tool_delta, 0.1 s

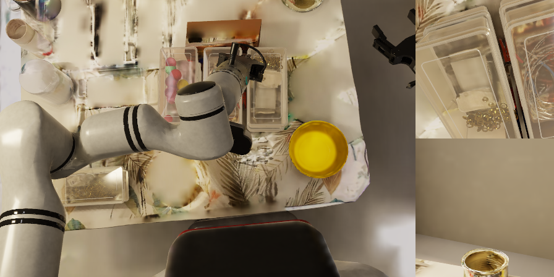R 274 654 302, -37 29 88, 92 -1 39, 64. L 9 705 270, 17 83 53, -96 1 29, 4. Camera 866, -9 98 16, 100 9 0

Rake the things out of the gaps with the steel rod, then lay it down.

L504501508500500500496
